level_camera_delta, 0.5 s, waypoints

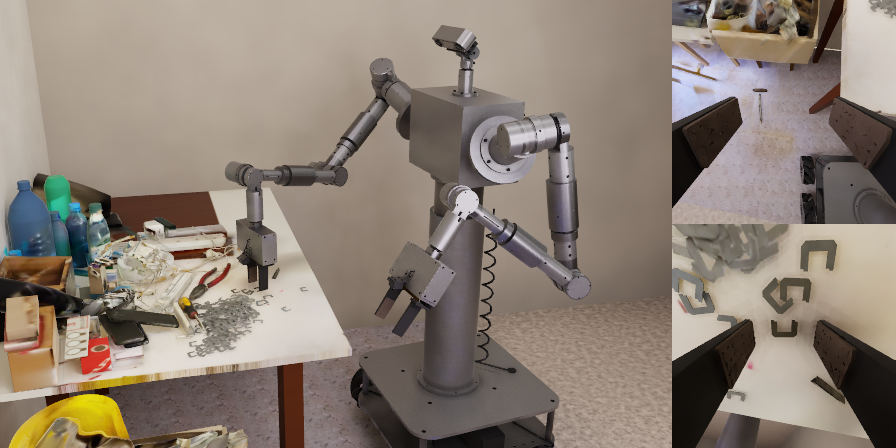R -213 814 1770, 0 100 1, -56 0 83, 52. L 116 709 1345, -52 82 -22, -36 2 93, 78. Camera 839, 0 34 94, 100 0 0

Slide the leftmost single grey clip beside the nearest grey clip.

R500478500500500500508 L500500500500500500500
